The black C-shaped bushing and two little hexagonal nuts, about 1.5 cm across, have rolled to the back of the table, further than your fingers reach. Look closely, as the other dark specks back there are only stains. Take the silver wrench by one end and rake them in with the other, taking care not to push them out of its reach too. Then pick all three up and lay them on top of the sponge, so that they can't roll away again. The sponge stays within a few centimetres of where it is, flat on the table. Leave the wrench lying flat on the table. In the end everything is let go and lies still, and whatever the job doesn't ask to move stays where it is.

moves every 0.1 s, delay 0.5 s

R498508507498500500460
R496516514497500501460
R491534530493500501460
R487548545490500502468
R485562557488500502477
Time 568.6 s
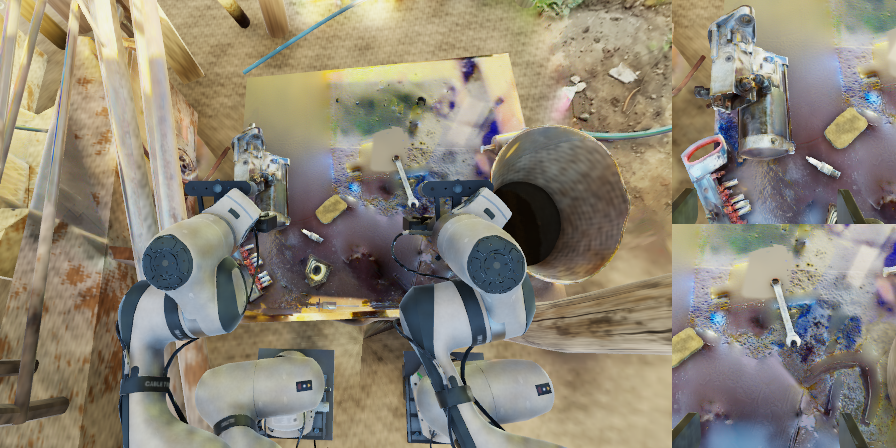C570 R542686320502586551600499498089e564639169 L438685324501586551600501497089e453641172

R485571565486500501486
R488574569488499501500
R491576571490498501500
R496578570493497500500
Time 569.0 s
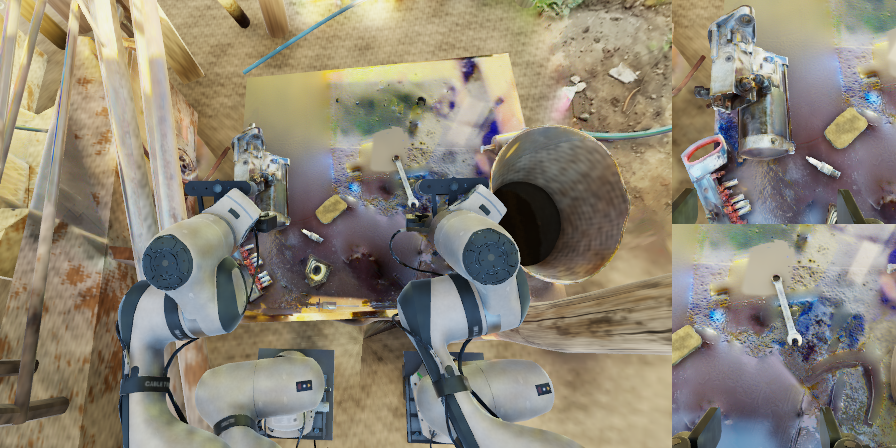C570 R541691323502587548600499499062e564635175 L438685324501586551600501497089e453641172

R501579569496495500500
R508580566501492499500
R513581563504491499500
R519582559508489500500
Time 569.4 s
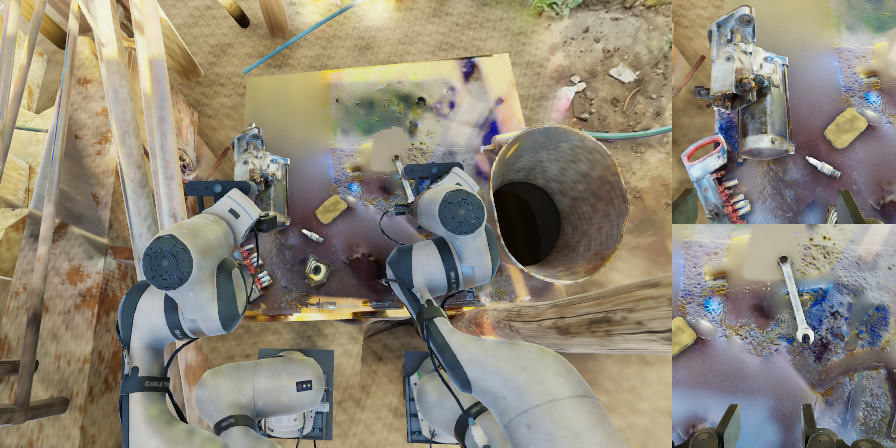C570 R538711337500592539600500500044e560618199 L438685324501586551600501497089e453641172

R521582556510488500500
R523581552512487501500
R500500500500500500500
R500500500
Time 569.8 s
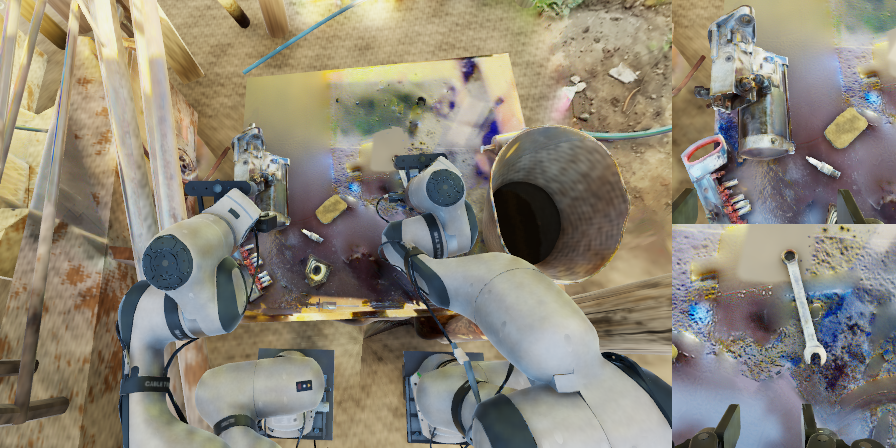C570 R538733354498593537600501504044e556612232 L438685324501586551600501497089e453641172

hold
hold
hold
hold
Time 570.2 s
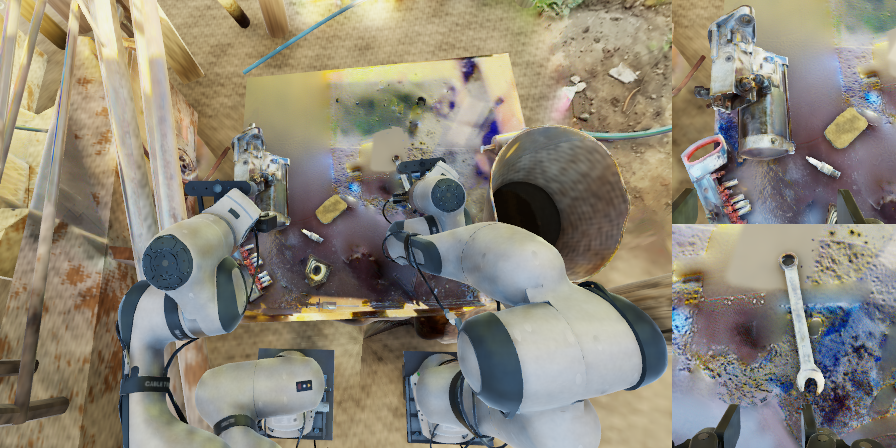C570 R541747361495591541600501509044e555614251 L438685324501586551600501497089e453641172

hold
R502506509502499500500
R503513517503498500500
R500500500500500500500
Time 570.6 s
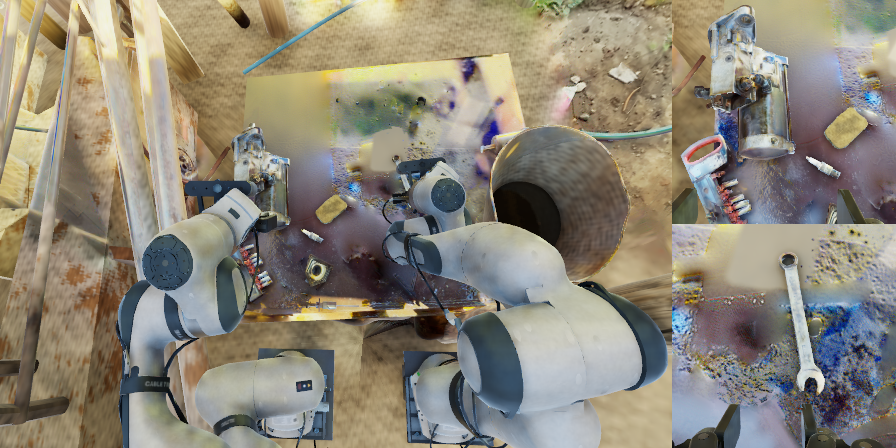C570 R541747361495591541600501509044e555614251 L438685324501586551600501497089e453641172

R500500500
hold
hold
hold
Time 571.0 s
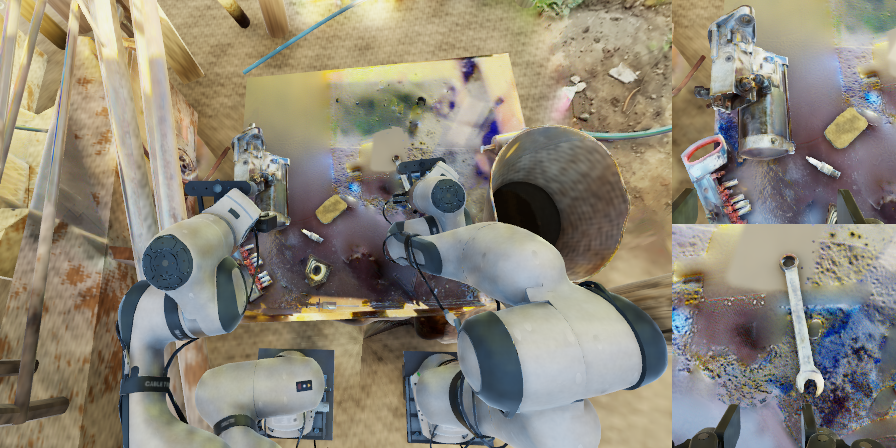C570 R541747361495591542599501510044e555614251 L438685324501586551600501497089e453641172

hold
R489498499500499501500
R479497497500498501500
R461495494500496502500
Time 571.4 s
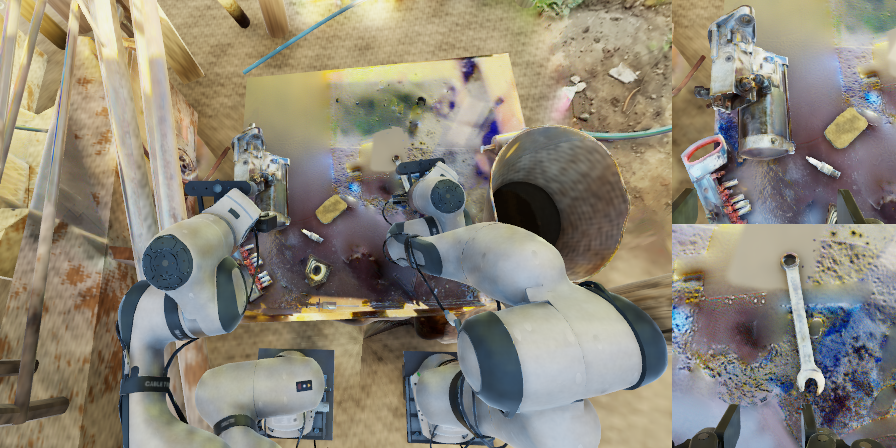C570 R541747360495591541599501510044e555614251 L438685324501586551600501497089e453641172

R448492491501495503500
R437490488501494503500
R432488485501493504500
R432488485501493504500
R432489485501493504500
R436494491501494505500
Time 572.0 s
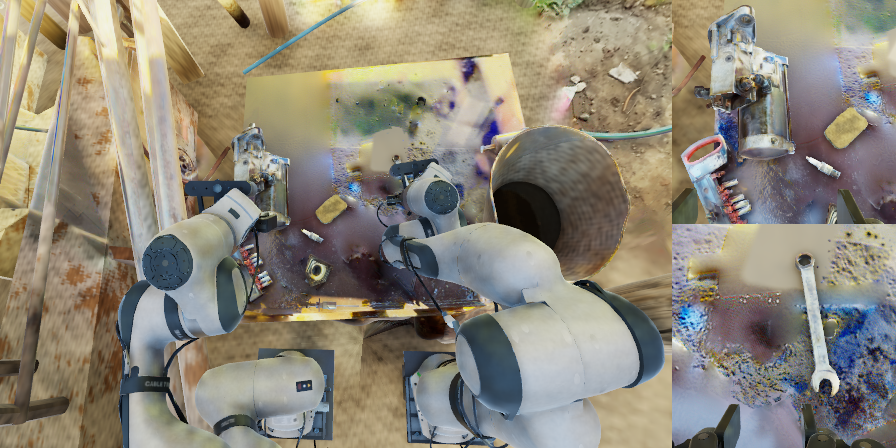C570 R534747360493591541599501513044e554614251 L438685324501586551600501497089e453641172

R439500496501494505500
R450512511502495506500
R459524525502496506500
R478536539502498506500
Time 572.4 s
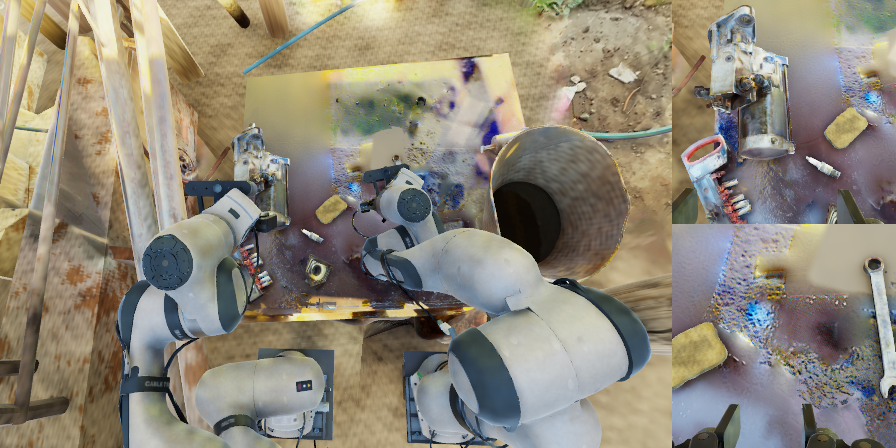C570 R514746355486590541598505521044e551614250 L438685324501586551600501497089e453641172

R494544549503499505500
R514546555504500503500
R528545557504500501500
R541540556505500499500
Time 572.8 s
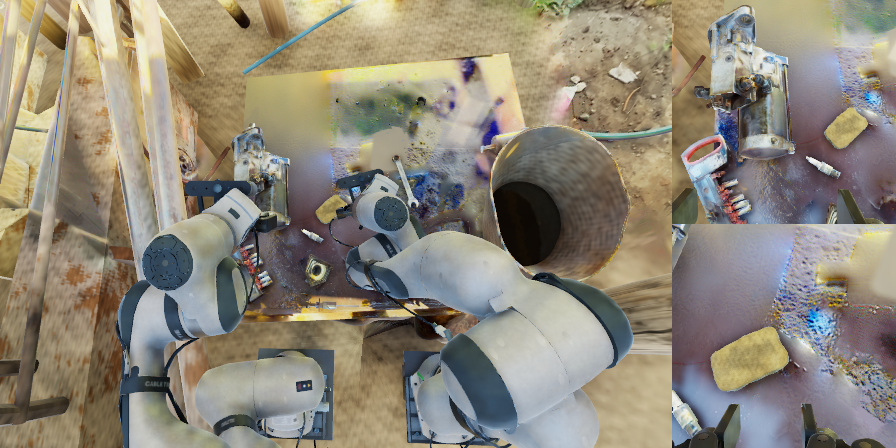C570 R497745353479588543595509528044e549615252 L438685324501586551600501497089e453641172

R548534554506500498500
R553528549506500497500
R556524545506500497500
R560521540506500496500
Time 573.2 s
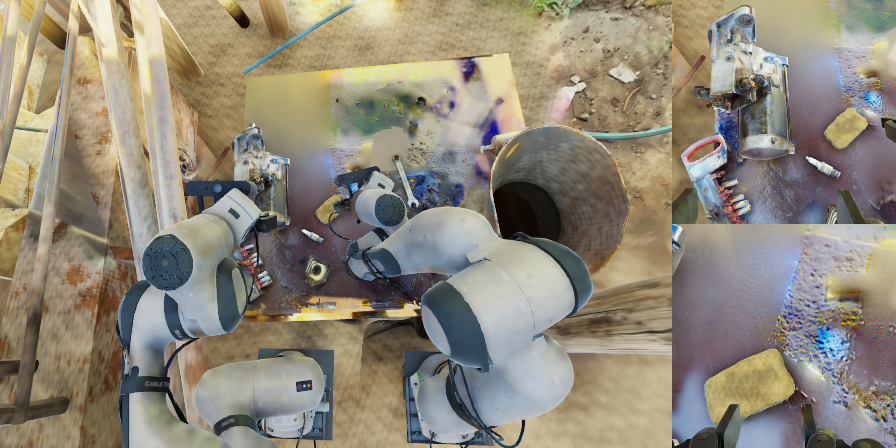C570 R495756363475586545595513529044e546622268 L438685324501586551600501497089e453641172

R563518537506501496500
R564517533505501495500
R564516530505501495500
R554513525504500495500
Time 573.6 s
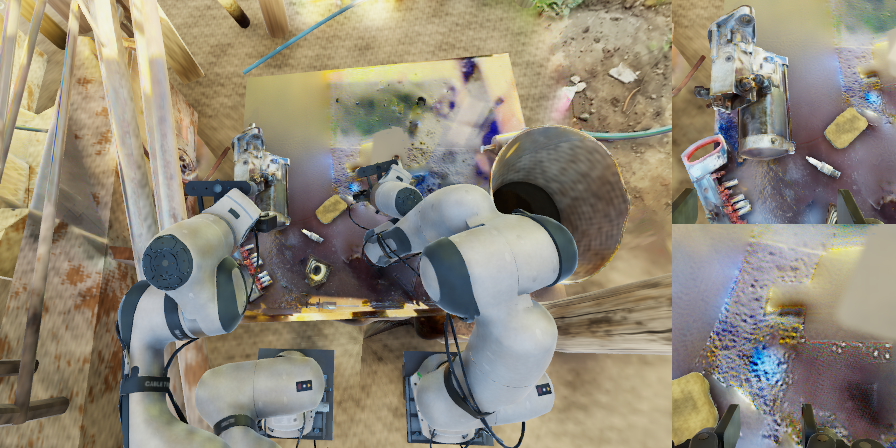C570 R511767376477584549596510527044e550630282 L438685324501586551600501497089e453641172

R545510521504499496500
R527506516503499498500
R513502513502499499500
R504500510
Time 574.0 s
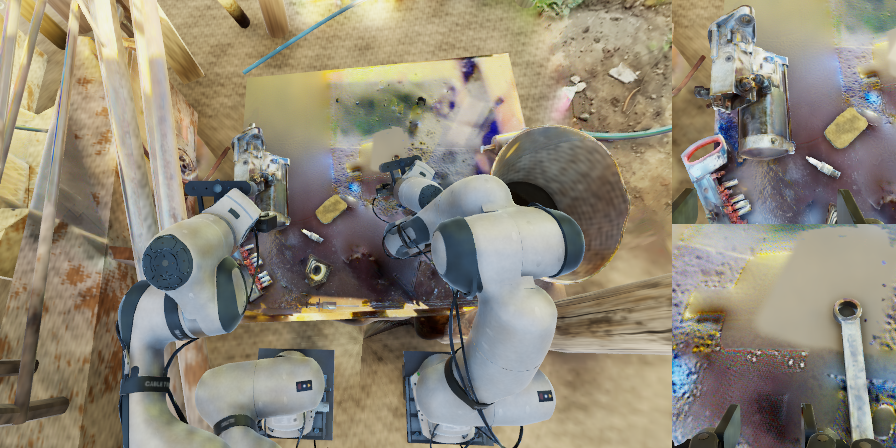C570 R528772383481583553597506525044e555635288 L438685324501586551600501497089e453641172

R500498509
R500498508
R500498507
R500499506
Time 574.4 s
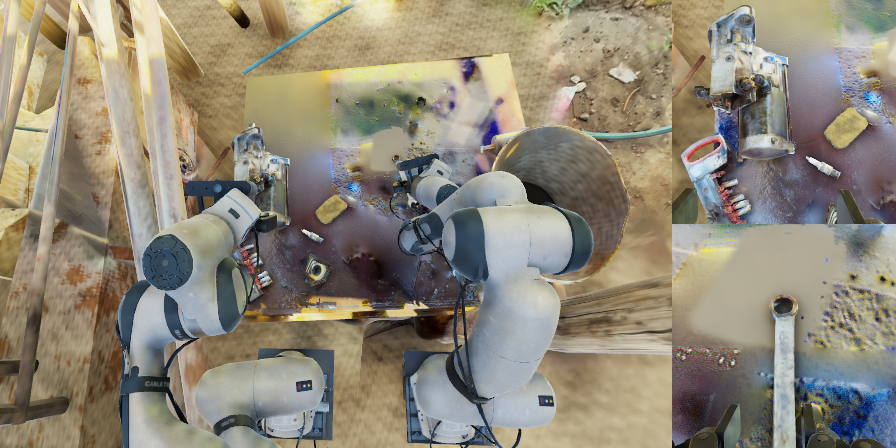C570 R544776388485582556597501523044e561639292 L438685324501586551600501497089e453641172

R501500504
R502501502
R502502500
R501501500
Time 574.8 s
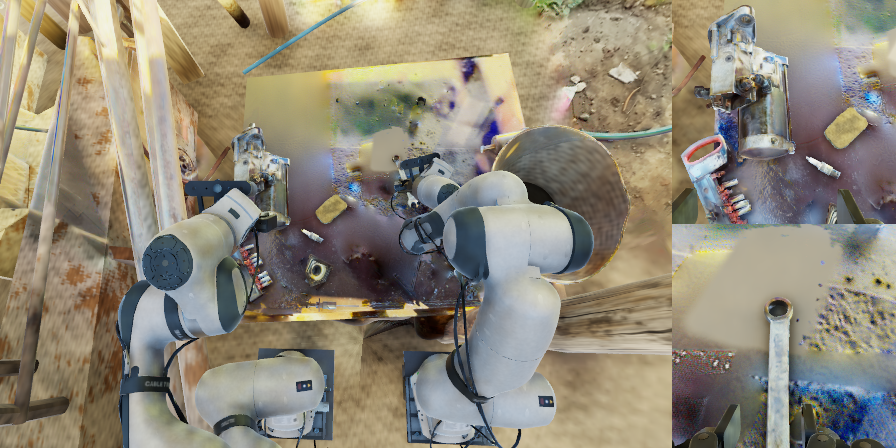C570 R544776389485581556597501524044e562639292 L438685324501586551600501497089e453641172

R500501499
hold
hold
hold
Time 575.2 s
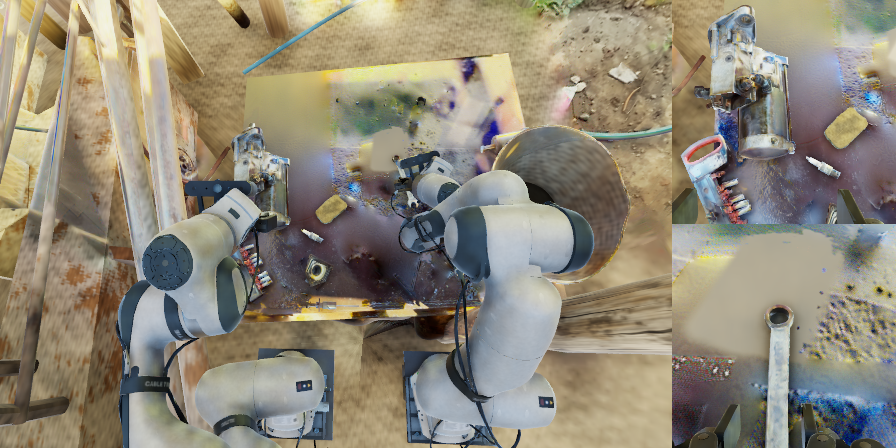C570 R544775390485581557597500525044e562640293 L438685324501586551600501497089e453641172

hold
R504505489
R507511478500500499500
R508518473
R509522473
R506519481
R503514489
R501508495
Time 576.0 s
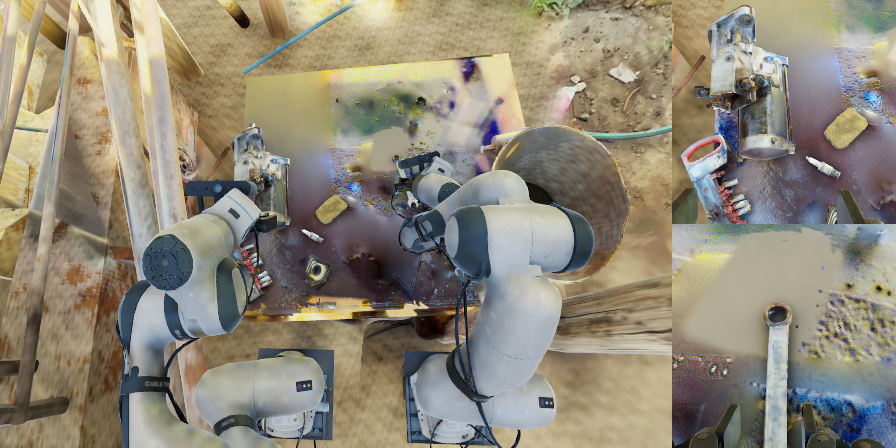C570 R544776390485581557597501525044e563640293 L438685324501586551600501497089e453641172

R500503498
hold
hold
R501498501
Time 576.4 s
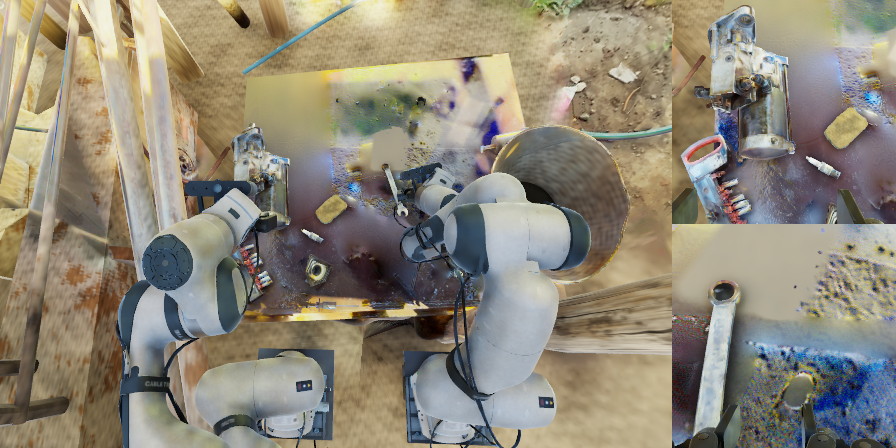C570 R547783383485582555597501525044e563643295 L438685324501586551600501497089e453641172

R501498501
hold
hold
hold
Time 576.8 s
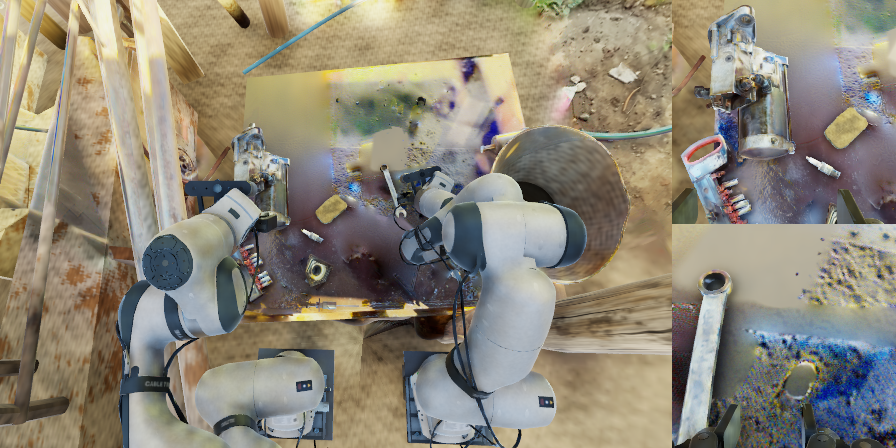C570 R546785382485582555597501525044e562644296 L438685324501586551600501497089e453641172

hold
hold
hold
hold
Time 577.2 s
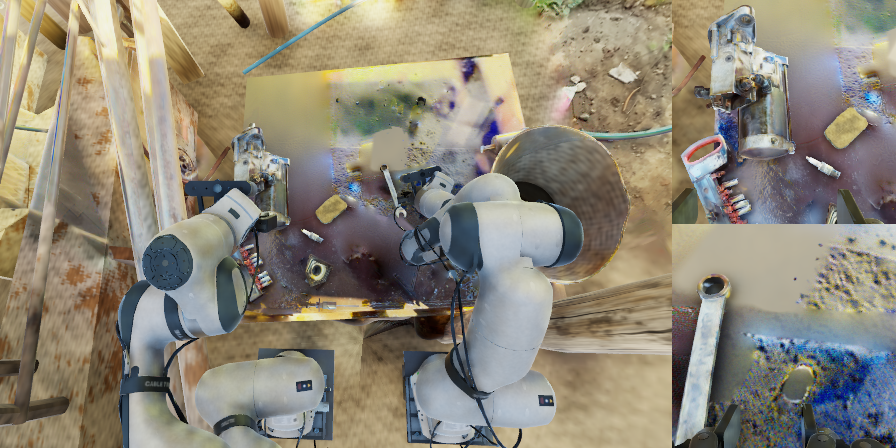C570 R547784383486581557597500525044e562644296 L438685324501586551600501497089e453641172

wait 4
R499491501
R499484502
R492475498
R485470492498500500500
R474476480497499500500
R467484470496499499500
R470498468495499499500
